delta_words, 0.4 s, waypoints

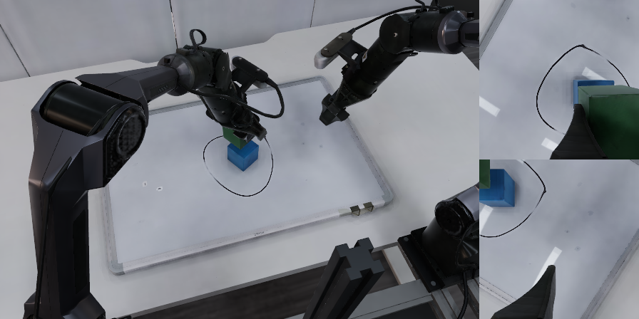R 204 612 581, -25 95 21, 66 1 75, 98. L -1 645 543, 23 94 24, 73 -1 -68, 49. Camera 774, 0 81 58, 100 0 0

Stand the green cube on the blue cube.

R right 0 open 1 L right 2 down 27 away 1 tipnear 1 cw 1 close 14
